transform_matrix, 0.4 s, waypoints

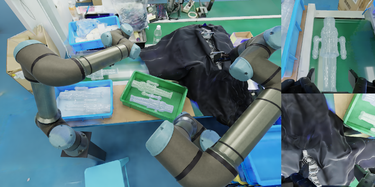R 375 -440 406, 45 3 -89, 0 100 3, 88. L 563 221 150, -5 46 -89, 99 12 0, 68. Camera -165 -13 1011, 48 0 -88, 3 -100 2
right matrix: -0.895 0.003 0.447 0.375 0.017 0.999 0.028 -0.440 -0.446 0.033 -0.894 0.406; gripper: 0.088
left matrix: -0.105 0.993 -0.050 0.563 0.880 0.116 0.461 0.221 0.464 0.005 -0.886 0.150; gripper: 0.068

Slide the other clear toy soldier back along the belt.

done
